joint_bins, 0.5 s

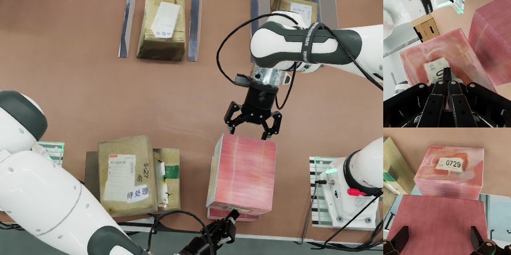R joints 28 -12 25 -150 52 102 23, 42 -162 217, -77 21 -61, -11 -98 -18, 89. L joints -109 28 -15 -110 88 103 -21, -155 -129 225, 72 -63 -29, 8 49 -87, 1. Camera -231 -14 1160, 31 0 -95, 4 -100 1

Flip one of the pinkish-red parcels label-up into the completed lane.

126 133 124 130 129 125 114 255 127 130 126 133 124 128 139 0
